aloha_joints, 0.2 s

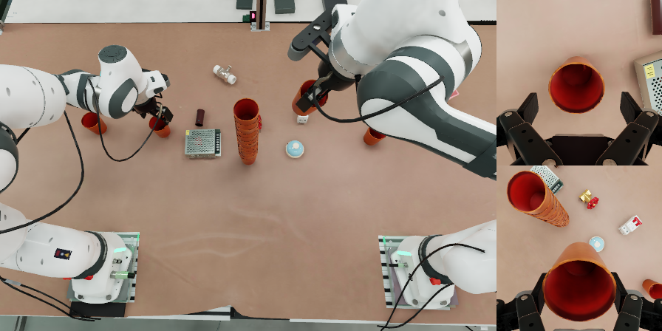R joints 26 -17 22 -114 8 111 -1, 333 -106 462, 14 21 -97, 73 -68 -4, 69. L joints -9 7 -7 -140 1 147 -1, 461 378 104, 0 -1 -100, -30 -95 1, 88. Camera -39 29 1061, 32 2 -95, 1 -100 -1
[-0.158, 0.121, -0.131, -2.448, 0.015, 2.562, -0.024, 1.00, 0.458, -0.300, 0.381, -1.983, 0.143, 1.933, -0.019, 0.78]

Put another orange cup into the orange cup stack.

[-0.159, 0.143, -0.125, -2.444, 0.033, 2.574, -0.047, 1.00, 0.491, -0.043, 0.470, -1.683, 0.016, 1.877, -0.004, 0.33]
